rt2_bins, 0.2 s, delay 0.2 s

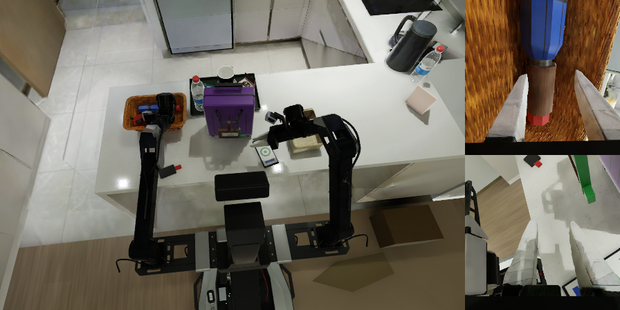R 378 -94 149, 7 90 -42, 88 -26 -41, 32. L 664 302 63, 78 25 -58, 58 6 81, 46. Camera -141 27 1065, 46 -3 -89, -10 -100 -2

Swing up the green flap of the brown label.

0 128 128 128 128 128 128 174 129 127 133 128 127 128 133
